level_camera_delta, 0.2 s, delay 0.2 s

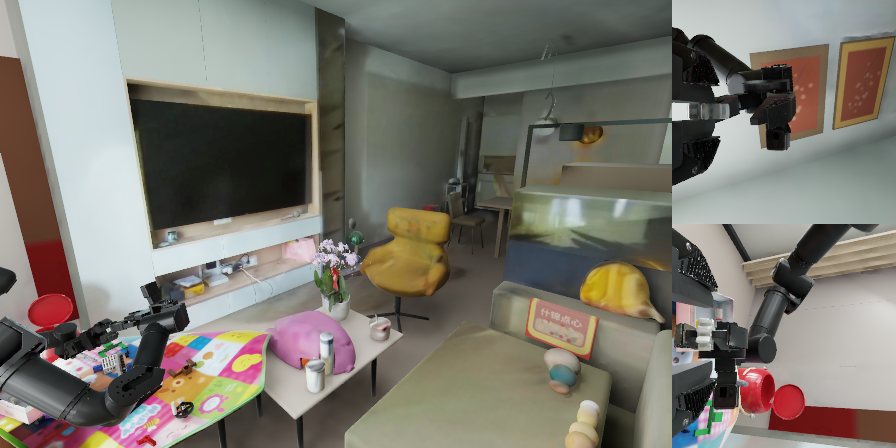R -817 643 1049, -95 24 21, 24 8 97, 49. L -862 680 1058, 82 -50 -28, -46 -87 19, 14. Camera 1021, 0 24 97, 100 0 0

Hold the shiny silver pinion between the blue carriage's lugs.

R499503498509497488501 L500499500511511497486
